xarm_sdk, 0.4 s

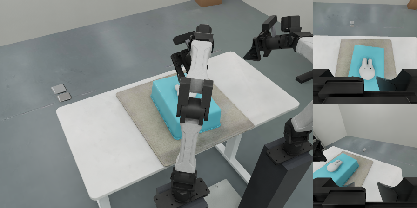R 364 -256 253, 78 46 -43, 50 -87 -1, 74. L 356 53 227, 60 3 -80, 8 -100 1, 74. Camera -437 547 960, 66 -29 -69, -40 -91 0
right.set_servo_cartesian([363.7, -255.8, 252.5, -178.4, -64.7, 28.6])
right.set_gripper_position(850)
left.set_servo_cartesian([356.1, 53.0, 226.5, 179.0, -36.7, 5.0])
left.set_gripper_position(850)

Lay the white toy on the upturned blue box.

right.set_servo_cartesian([363.8, -255.8, 252.6, -178.6, -64.8, 28.7])
left.set_servo_cartesian([357.4, 62.9, 225.4, 180.9, -37.3, 5.6])
left.set_gripper_position(846)
